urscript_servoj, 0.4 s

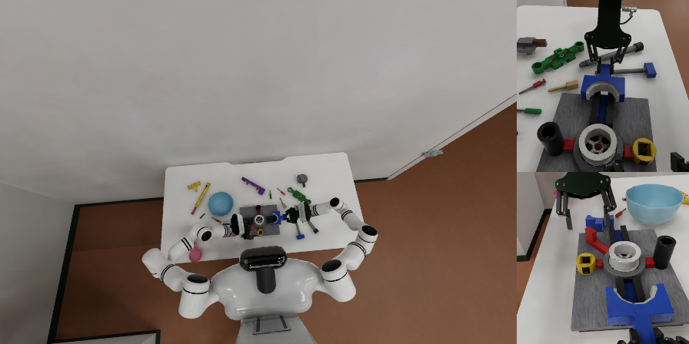R joints 28 80 40 58 -50 56 -109, 289 -151 81, 1 70 -71, 100 -1 0, 18. L joints -22 -84 138 101 -79 -41 48, 232 41 116, 6 -65 -75, -100 -9 0, 57. Camera 74 11 1396, 36 -2 -93, -10 -100 -1
servoj([0.4949, 1.3946, 0.7053, 1.0157, -0.8663, 0.9753, -1.8983]) # right
rq_move(177) # right
servoj([-0.3777, -1.4647, 2.4053, 1.7641, -1.3867, -0.7131, 0.8371]) # left
rq_move(5) # left

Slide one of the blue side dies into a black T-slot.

servoj([0.5013, 1.4285, 0.6937, 1.0039, -0.8770, 0.9506, -1.8978]) # right
rq_move(255) # right
rq_move(0) # left
